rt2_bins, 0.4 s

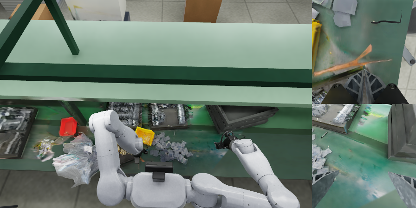R 346 -396 191, 50 22 -84, 39 -92 -2, 82. L 255 157 64, 0 1 -100, -100 -7 0, 1. Camera -103 -2 1382, 52 3 -86, 4 -100 -1

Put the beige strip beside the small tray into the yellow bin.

0 128 128 128 128 128 128 2 157 123 149 129 123 128 255
